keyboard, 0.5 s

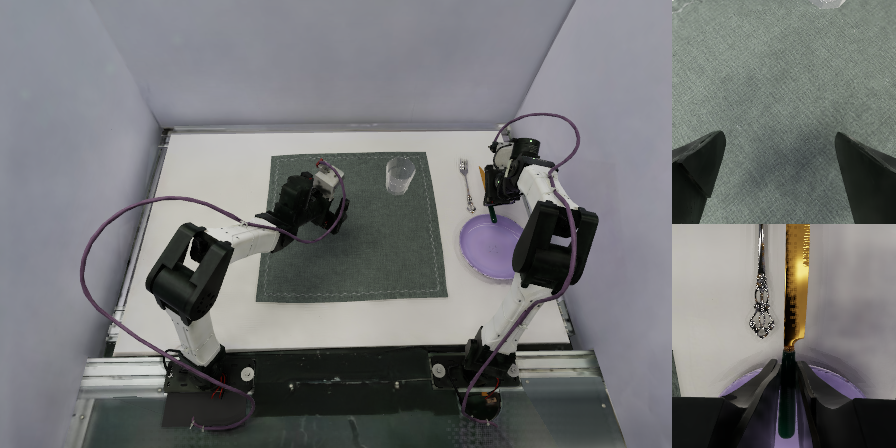R 434 879 599, 0 88 47, 100 -1 2, 11. L -8 860 560, 57 47 67, 76 -1 -64, 91. Camera 953, 1 86 51, 100 -1 0

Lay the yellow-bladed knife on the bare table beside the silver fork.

R> d12 f18 w48 x11 L> d58 f8 w23 i1 e2 l1
